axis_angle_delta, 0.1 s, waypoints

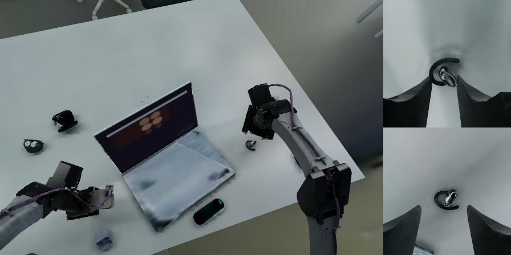R 488 -257 66, 35 -12 -93, -30 -95 1, 60. L 197 326 26, 5 -32 -95, -98 -18 1, 32. Camera 64 -19 895, 47 0 -88, 4 -100 1

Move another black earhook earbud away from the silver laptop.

right position: 0.0 0.0 0.0; rotation: -0.49 -0.43 0.76 0.6; gripper: 6.0
left position: 0.3 -0.2 -0.6; rotation: -0.91 -0.30 0.30 1.1; gripper: 2.5
